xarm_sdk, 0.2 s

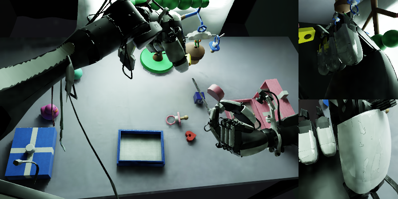R 322 -59 165, 76 62 20, 57 -78 26, 9, tips 16 89 75, 15 53 79, 21 74 13, 40 72 5, 56 71 -7. L 419 36 234, -31 -78 -54, 95 -20 -25, 43, tips 25 -104 80, 27 -35 82, 20 -73 15, 36 -72 4, 53 -71 -8. Camera -5 209 702, 54 -14 -83, -9 -99 11
right.set_servo_cartesian([322.4, -59.2, 164.5, 51.3, -70.9, 166.6])
right.set_gripper_position(82)
right.move_thumb(15.7, 88.7, 75.4)
right.move_index(15.4, 53.1, 78.6)
right.move_middle(21.3, 74.4, 13.0)
right.move_ring(39.5, 72.0, 4.7)
right.move_little(56.0, 71.1, -7.5)
left.set_servo_cartesian([419.0, 36.1, 233.9, -155.7, 53.5, 97.8])
left.set_gripper_position(383)
left.move_thumb(24.7, -103.6, 79.7)
left.move_index(26.7, -34.8, 82.1)
left.move_middle(19.9, -73.1, 15.2)
left.move_ring(36.0, -72.4, 3.9)
left.move_little(52.6, -71.0, -7.5)

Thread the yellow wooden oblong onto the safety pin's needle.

right.set_servo_cartesian([322.5, -59.0, 164.6, 51.3, -70.9, 166.6])
right.set_gripper_position(0)
right.move_thumb(15.8, 88.8, 75.4)
right.move_index(15.4, 52.9, 78.7)
left.set_servo_cartesian([415.5, 32.1, 229.6, -155.4, 53.3, 97.5])
left.set_gripper_position(0)
